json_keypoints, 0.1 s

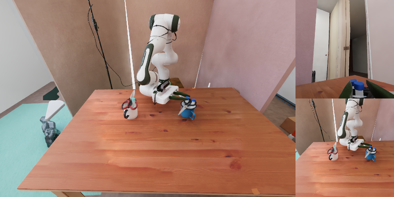R 557 52 115, 62 78 12, 78 -62 0, 35. Camera 1112 -184 490, -83 1 -55, 3 100 -4
{"arm": {"points": [483.2, -40.9, 100.7, 535.9, 69.4, 115.0, 578.8, 35.3, 115.0]}}

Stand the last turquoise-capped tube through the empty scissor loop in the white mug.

{"arm": {"points": [477.1, -47.8, 116.1, 529.9, 62.5, 129.8, 572.7, 28.5, 129.8]}}
